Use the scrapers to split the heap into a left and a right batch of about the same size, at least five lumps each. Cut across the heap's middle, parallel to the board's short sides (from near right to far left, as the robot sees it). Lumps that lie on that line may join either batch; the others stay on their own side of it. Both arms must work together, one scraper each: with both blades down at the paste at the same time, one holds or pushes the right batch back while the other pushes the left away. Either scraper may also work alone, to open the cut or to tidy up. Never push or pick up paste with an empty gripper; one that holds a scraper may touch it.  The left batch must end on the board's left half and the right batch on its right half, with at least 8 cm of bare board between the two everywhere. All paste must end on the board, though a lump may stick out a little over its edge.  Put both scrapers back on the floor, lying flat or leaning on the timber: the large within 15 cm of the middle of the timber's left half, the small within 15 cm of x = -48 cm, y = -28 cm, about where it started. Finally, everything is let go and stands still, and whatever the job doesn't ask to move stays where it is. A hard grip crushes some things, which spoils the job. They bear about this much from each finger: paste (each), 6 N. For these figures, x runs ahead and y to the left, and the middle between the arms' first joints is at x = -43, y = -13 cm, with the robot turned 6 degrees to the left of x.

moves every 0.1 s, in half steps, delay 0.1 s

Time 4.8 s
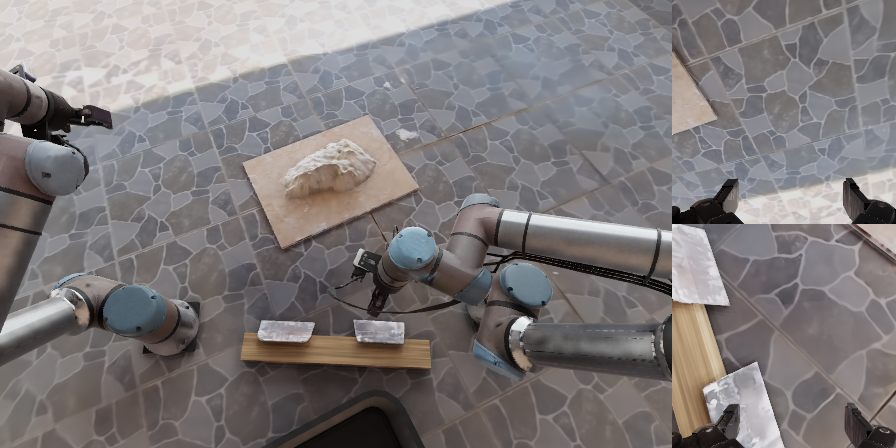C563 R530734311489599500528503596088 L363660390495587548400500491088

R524530432506442495500
R518520457504462496500
R510512475502478498500
R505506486502490500500
R502502494
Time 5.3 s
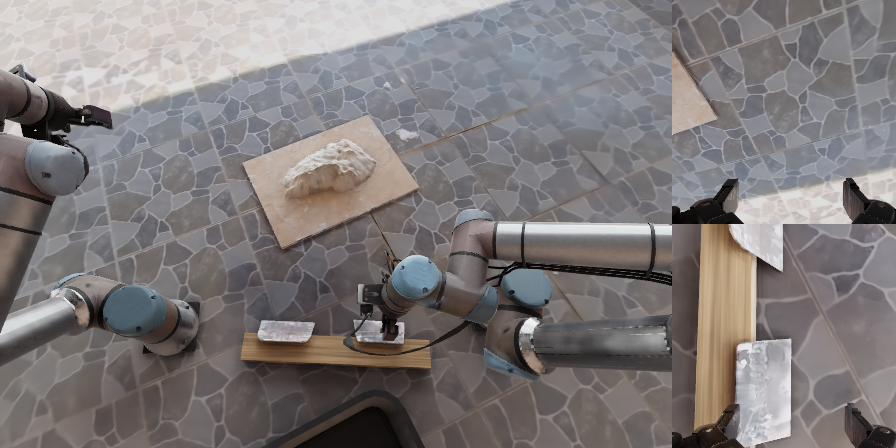C563 R533737302491600500504500600088 L363660390495587548400500491088

hold
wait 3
L506502502
L520508506498504500500
L543520514494510500500
L573534520490518501500
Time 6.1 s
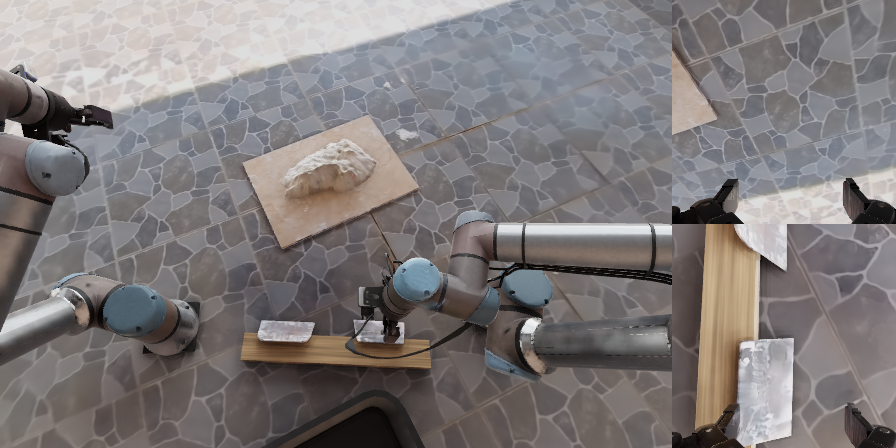C563 R533737302491600501503500600088 L364661391496588548400500491088

L606550525486526501500
L640564526482534503500
L673576522478542504500
L702588513475548506500
L727600497471554508500
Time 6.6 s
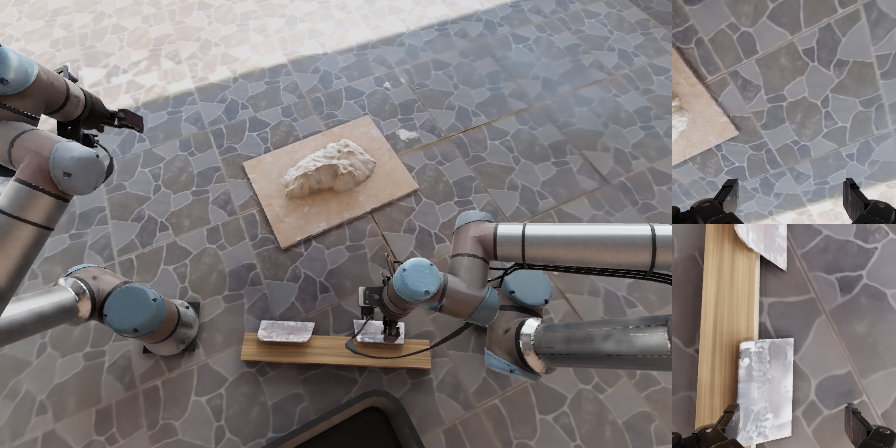C563 R533737302491600501503500600088 L383669395502591541400499508088

L747610474469558512500
L693586472477546510500
L703592450477548512500
L711598425477552516500
L731612395474560520500
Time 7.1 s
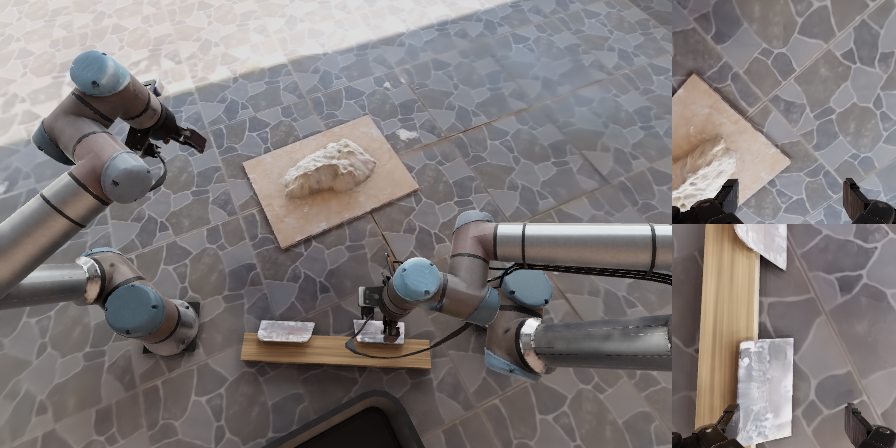C563 R533737302491600501503500600088 L415683391506596527406496534088

L684590407478550518500
L686598381478554520500
L682602354480556524500
L642582377484546521500
L645592349486552525500
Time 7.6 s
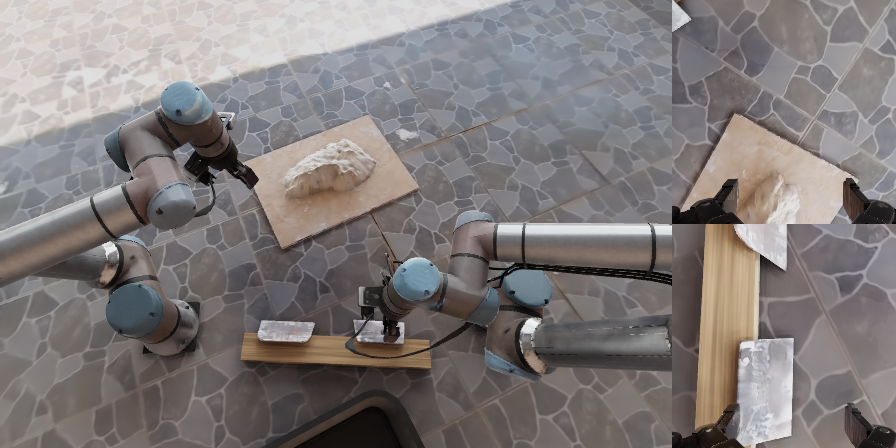C563 R533737302491600501503500600088 L445698374502599514420493560088

L639598325488556529500
L637608293487562533500
L604586328492550527500
L590588313494552528500
L570588301496554530500
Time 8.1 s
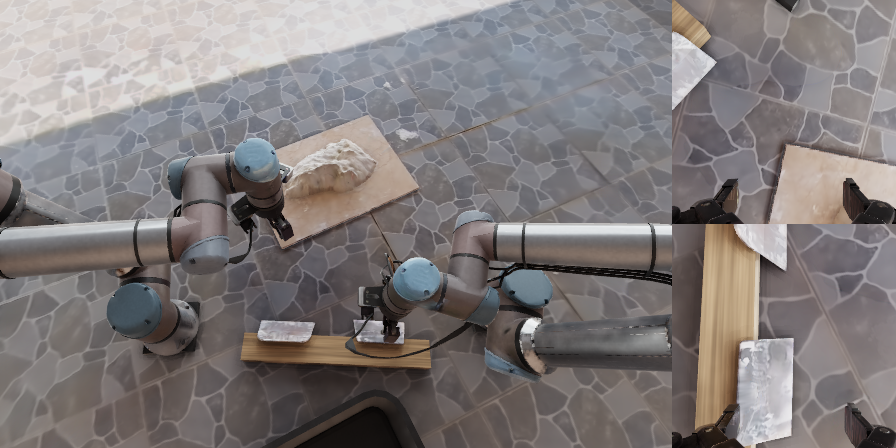C563 R533737302491600501503500600088 L465712348491599509442487580088

L558594284499558532500
L541596275501560534500
L520594277505560535500
L501588287507558533500
L486580306510554529500
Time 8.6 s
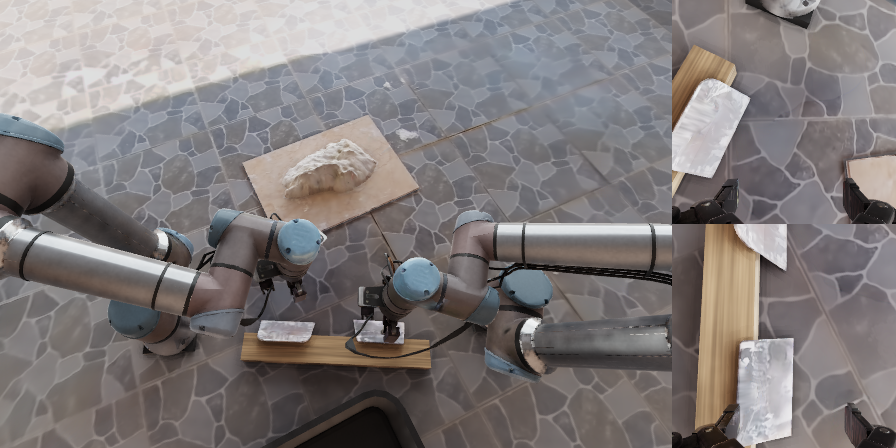C563 R533737302491600501503500600088 L472726316478596514471480594088

L476570329510550525500
L470560353510544523500
L468550381510536519500
L469540407509528515500
L475528434507520511500
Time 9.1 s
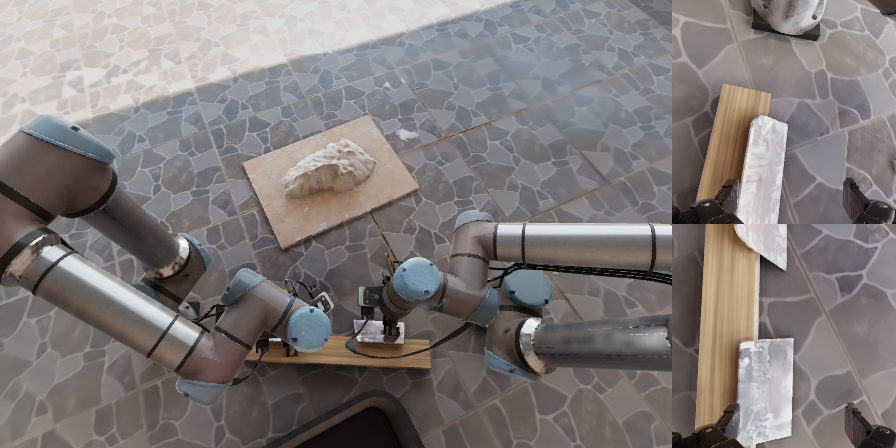C563 R533737302491600501503500600088 L469735293471592525496473596088

L483518459505512506500
L490510477504508504500
L495506488
L496504496
hold
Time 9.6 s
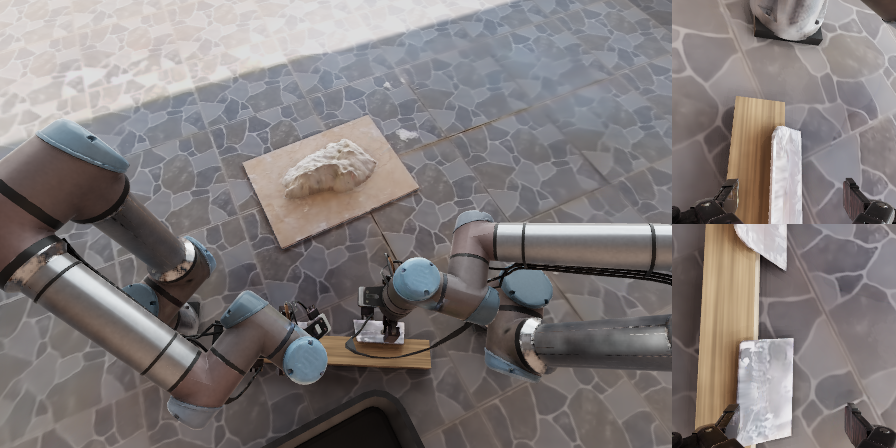C563 R533737302491600501503500600088 L467737288470591529502471596088

hold
hold
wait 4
R500512506498500500460 L500500500498500500460
R499522512498500500460 L500500500498500500460
R499532516498500500460 L500500500498500500460
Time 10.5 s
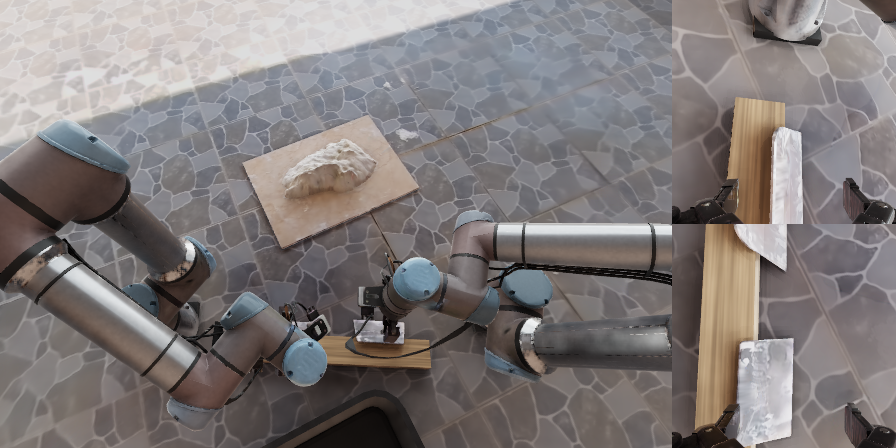C563 R532738302491600500503500600087 L466737288469591529503471596088

R500540520
R500544522500500500474 L502500498500500498466
R501538518500500500490 L502500498500500498483
R500540520
R502540520
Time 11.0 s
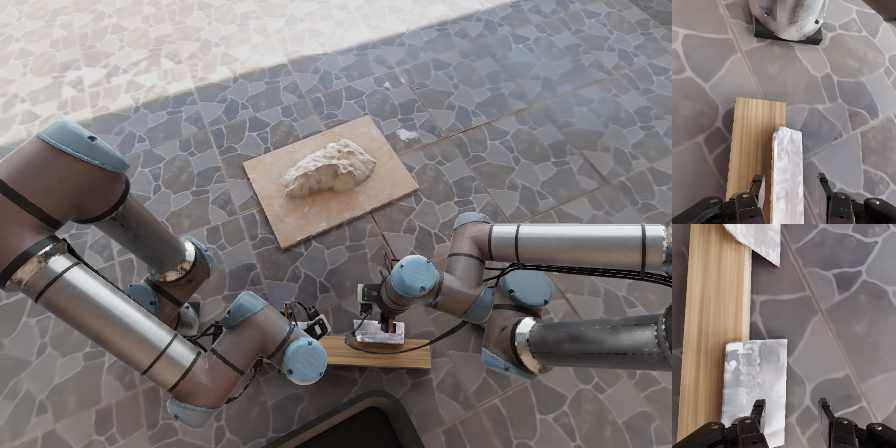C563 R532743305491600500503500600045 L467737288470591528503471596046

R502542520
R502544522 L500502500
R500544522
R500538520
R500540520
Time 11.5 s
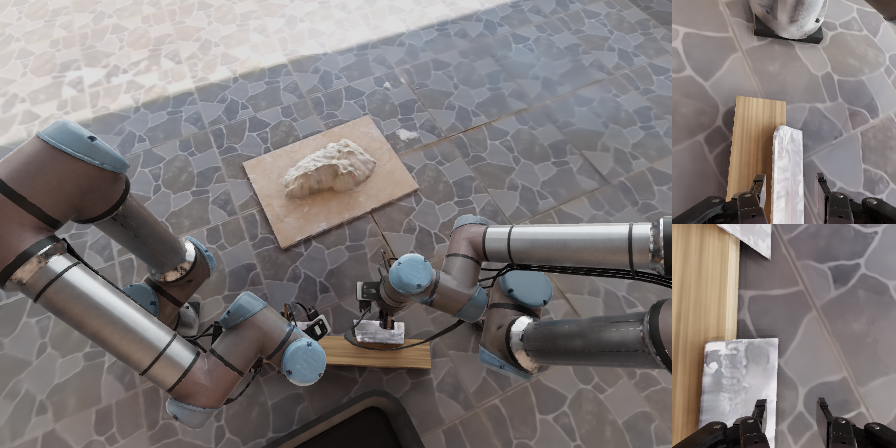C563 R532749309491600500503500600045 L467738288470591529503471596045

R500540520
R500542520
R500544522
R502544522 L498502500
R502538520
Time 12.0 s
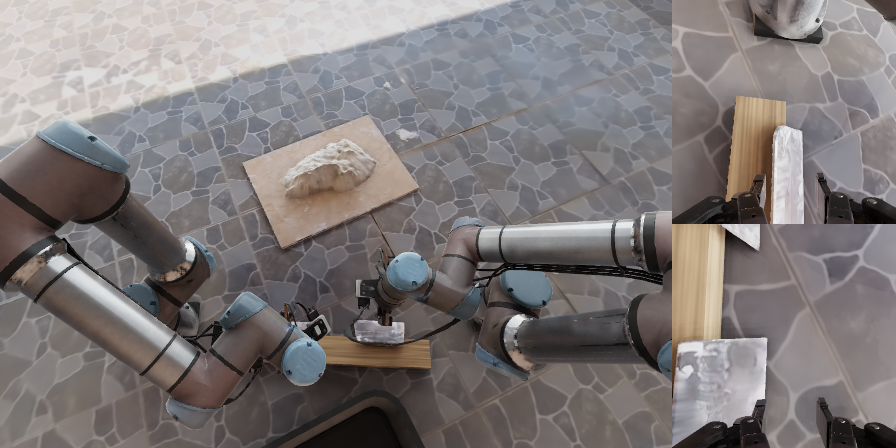C563 R532755312491600500503500600045 L467738288470591529503471596045

R503540514 L498502500
R501542508 L500504500
R502546504
R502550500 L500504500
R502542500
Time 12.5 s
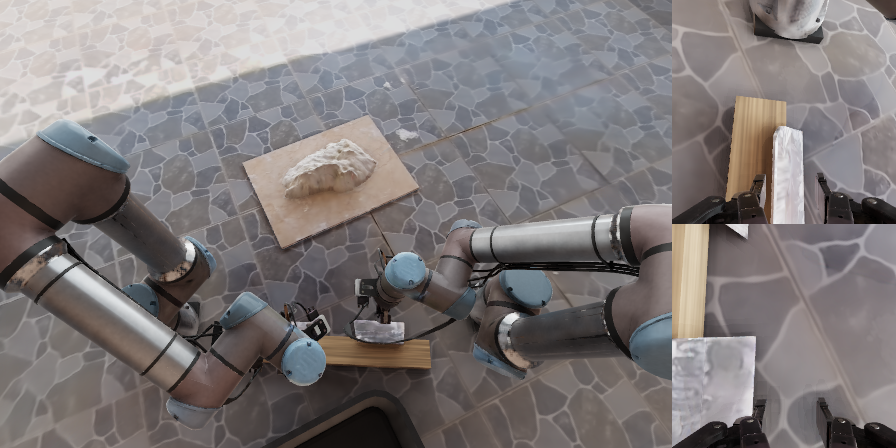C563 R532762314491600500503500600045 L466738288470591529503471596045

R501530488 L500506500
R502518478 L500508500
R501502468 L500508498
R501492460 L500506498
R501484458 L498506498
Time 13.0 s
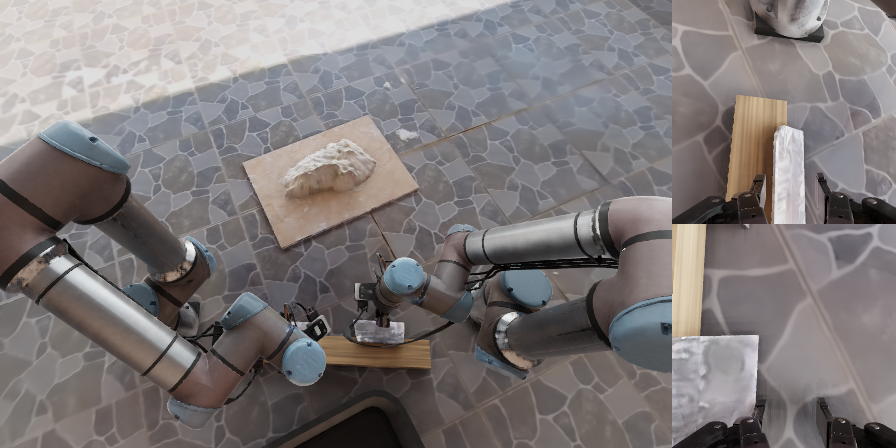C563 R532765311491600500503500600045 L466739288470591529503471596045

R499478458 L498504498
R499476458 L498504500
R499480464
R500482472 L500504500
R500484480 L500506500
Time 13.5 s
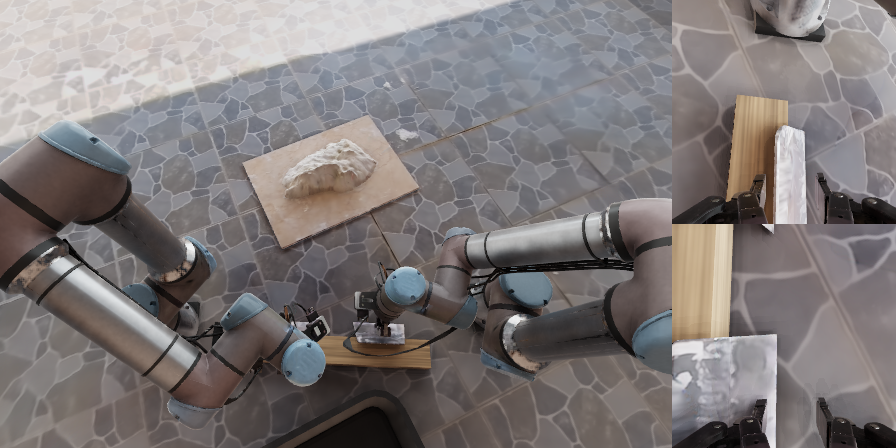C563 R532762305491600500503500600045 L466740288470591529503471596045

R501476486504500500500 L500508498
R501468490508500501500 L500508498500500502500
R501460492512500501500 L500508498
R503458488512500499500 L500506500
R505458482514500499500 L500504500
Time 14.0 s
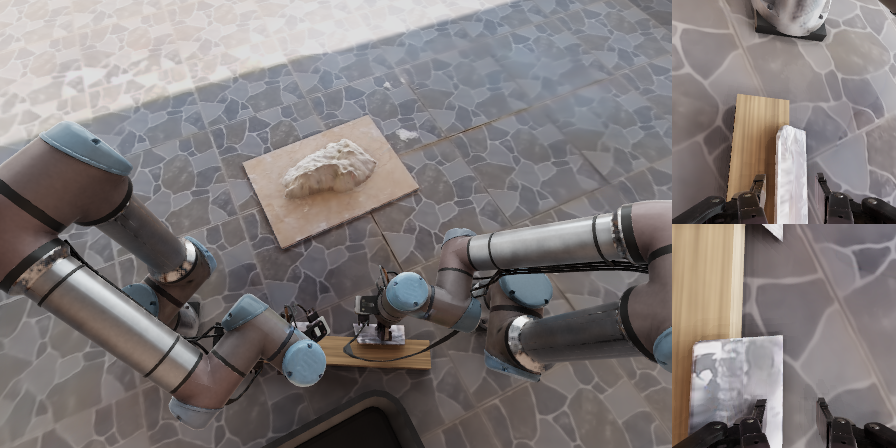C563 R532757303491600503503497600045 L466741288470591529503471596045

R508460477514500499500 L500504500
R510460475514500499500
R510462473514500499500
R510462473514500499500
R510462471514500501500 L500502500
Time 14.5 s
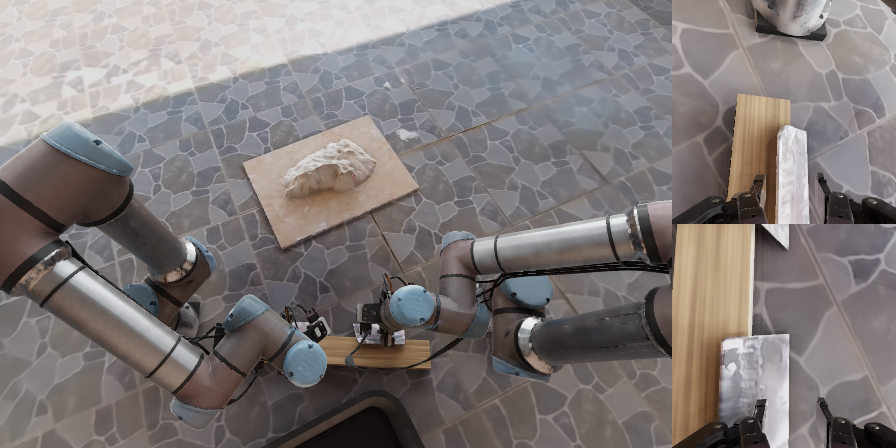C563 R533752300491599511503490599045 L466742288469591529503471596045

R510462471512500501500
R510462471512500501500
R510462471512502499500
R509470467514502499500 L500502500
R505478462516500499500 L500504500
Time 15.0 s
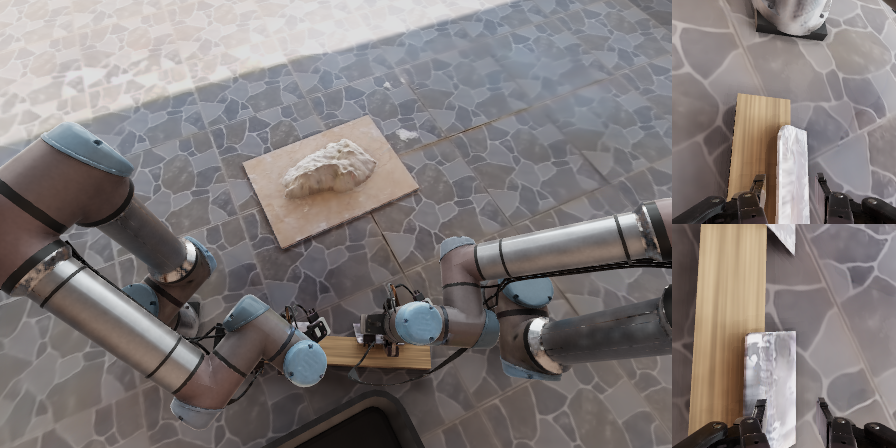C563 R535746295491598518503482598045 L466742288469591528503471596045

R503486458518500499500 L500504500
R502492454518500499500 L500504500
R500494454518500499500 L498504500
R499496458516500499500
R500508474514500499500 L500514504502500500500
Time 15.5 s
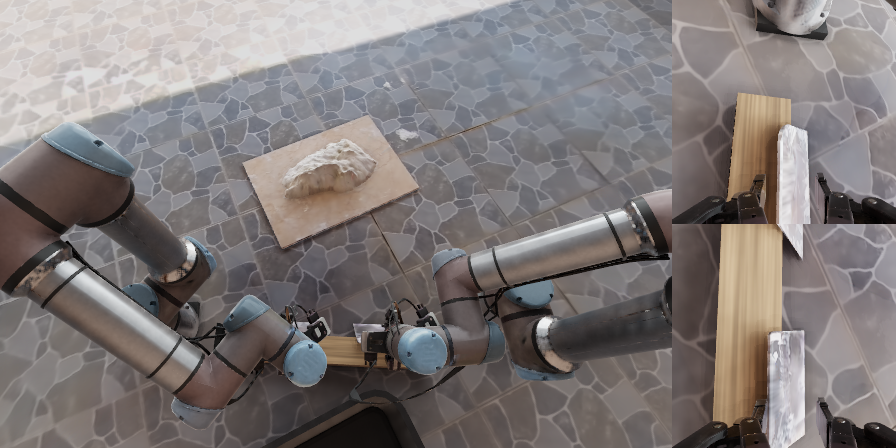C563 R535744289491596526503474597045 L466742288469591528503471596045

R499520488512500499500 L499524508504500500500
R500530500510500499500 L501534512506500500500
R499536508510500501500 L501540514508500499500
R501540512510500499500 L501542516510500499500
R503534512508500499500 L501536512508500499500
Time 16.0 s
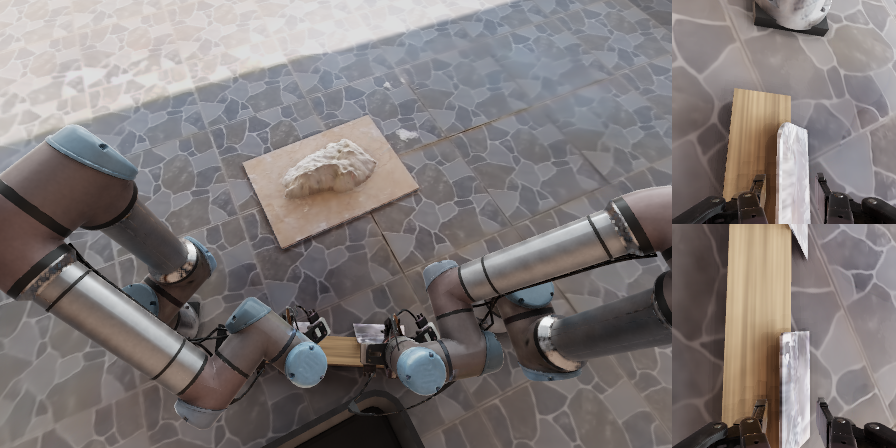C563 R534748288492595532503469595045 L466747289469590531503469595045

R503526518506500498500 L501524518506500500500
R504516526 L502516526
R503504532496500500490 L501502532496500500490
R503494536490500501490 L503490538490500501490
R503484536484500501490 L503484538484500501490
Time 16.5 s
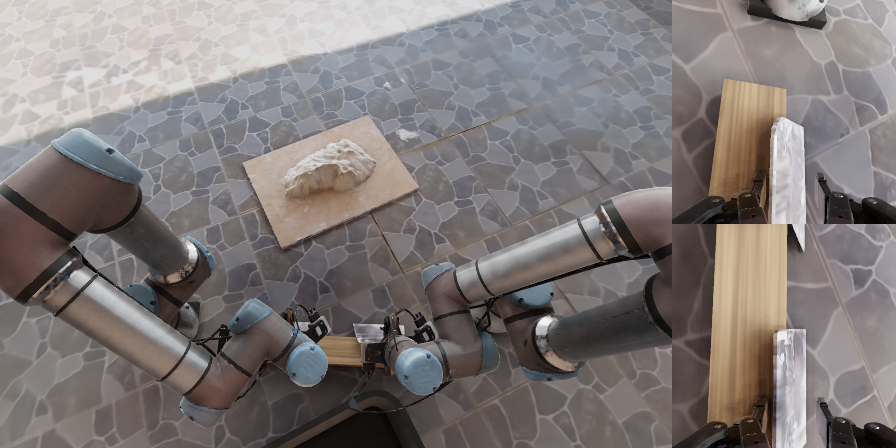C563 R534750291492594533503467594045 L466750293469590532503467594045

R511486535480500500490 L501484536480500500490
R519492534478500500482 L497490532476500500478
R527498532476500500483 L496494530476500500483
R532502531476500500483 L494498528476500500483
R532504527478500500490 L494500526478500500483
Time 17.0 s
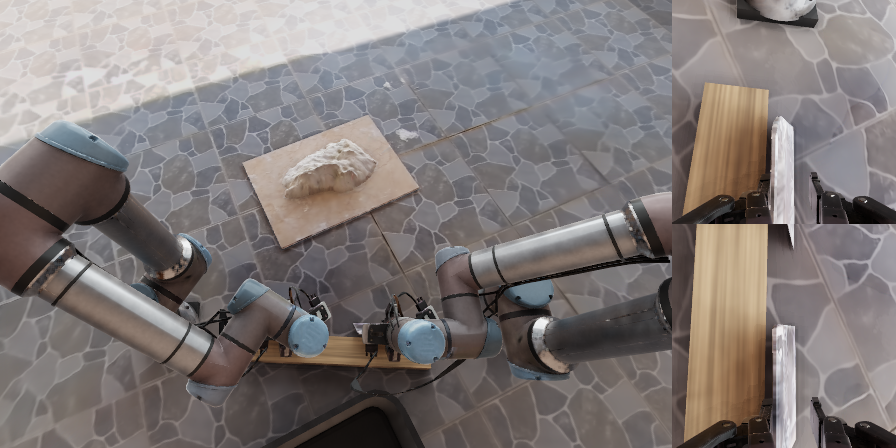C563 R537749296492597522503478597020 L466748298469592522503478597027

R528504522480500500500 L494500522480500500491
R521504516486500501482 L497500514486500499482
R513502509490500501482 L499500510490500499482
R508502505494500500482 L500500504494500500482
R506502502
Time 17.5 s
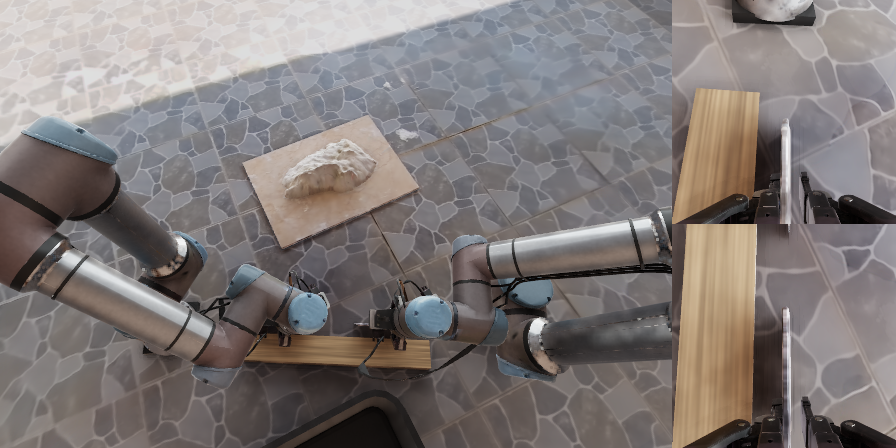C563 R539749299491599514503486599006 L465749300469594514503486599010

R504502502498500500494 L500498500498500500490
R504502500500500500494 L500498500500500500494
R504502500500500500494 L500498500500500500494
L500498500500500500494
hold
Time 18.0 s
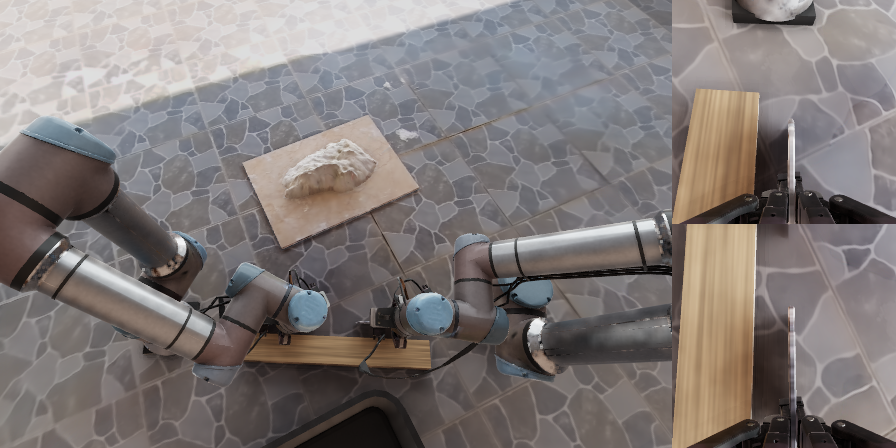C563 R540749299491599513503487599006 L465748300469594514503487599006

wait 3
R502492506498500498494 L502490506496500500494
R503482512494500500494 L501480512494500500494
R503472516490500499494 L503470516490500499494
R500462520488500501494 L502464520488500499494
R496456522488500501494 L502460522488500501494
R496454522488500501494 L500458522486500501494
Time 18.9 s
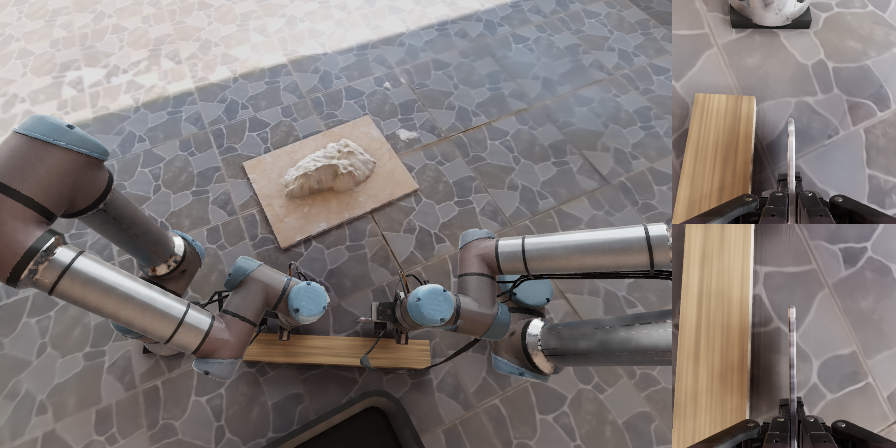C563 R541746301491599509503491600006 L465745302469595510503491600006

R497464518490500501494 L501468518490500501494
R497474512494500502494 L499478512492500499494
R497484508 L500488506
R498492504 L500494504
R498494502
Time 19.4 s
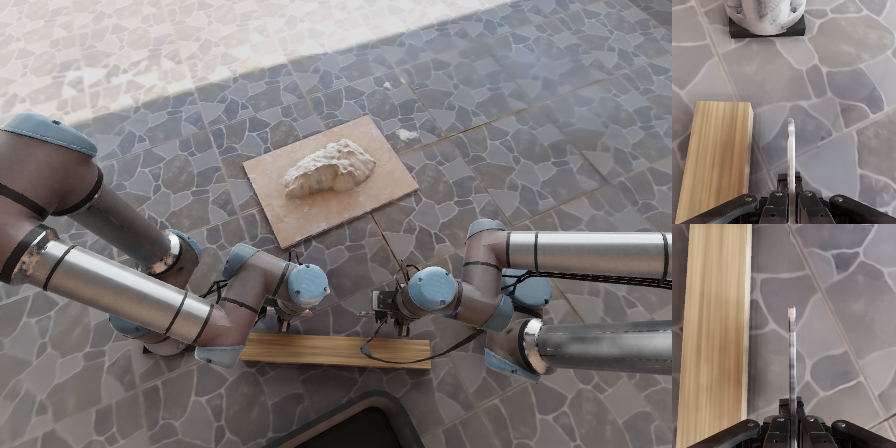C563 R541742303491599505503495600006 L465741304469595506503495600006

R496496502
R496496500
hold
hold
hold
